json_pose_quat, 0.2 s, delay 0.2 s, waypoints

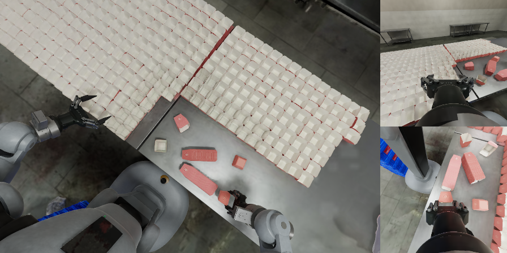R 313 -287 53, -8 29 -95, 95 32 2, 52. L 308 344 190, 80 -21 -57, -27 -96 -3, 102. Camera 355 -54 975, 12 9 -99, 61 -79 0
{"right": {"position": [0.313, -0.287, 0.053], "rotation": [0.118, -0.573, -0.805, -0.097], "gripper": 0.052}, "left": {"position": [0.308, 0.344, 0.190], "rotation": [0.050, 0.876, -0.128, 0.463], "gripper": 0.102}}

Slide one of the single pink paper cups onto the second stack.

{"right": {"position": [0.300, -0.284, 0.038], "rotation": [0.123, -0.694, -0.699, -0.123], "gripper": 0.042}}
